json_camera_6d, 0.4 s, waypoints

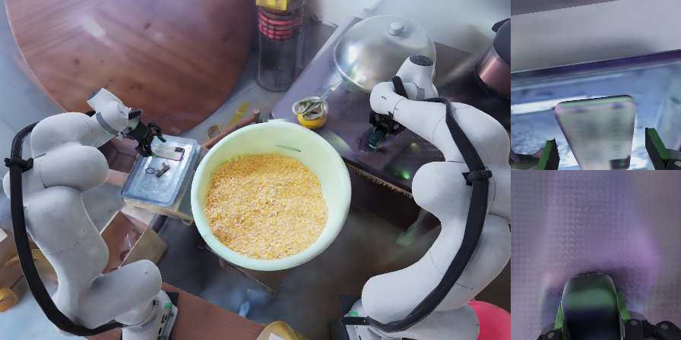R 496 -147 1144, 1 52 85, 79 52 -33, 45. L -417 -91 1272, 46 52 72, 25 -85 46, 83. Camera 1528, -1 -52 -85
{"right": {"position": [0.496, -0.147, 1.144], "rotation": [0.612, -0.679, 0.406, 0.791, 0.517, -0.328], "gripper": 0.045}, "left": {"position": [-0.417, -0.091, 1.272], "rotation": [-0.853, 0.029, 0.521, 0.251, -0.852, 0.459], "gripper": 0.083}}

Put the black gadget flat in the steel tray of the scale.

{"right": {"position": [0.484, -0.171, 1.097], "rotation": [0.629, -0.666, 0.400, 0.777, 0.533, -0.334], "gripper": 0.005}, "left": {"position": [-0.408, -0.116, 1.216], "rotation": [-0.860, 0.046, 0.508, 0.231, -0.852, 0.469], "gripper": 0.066}}
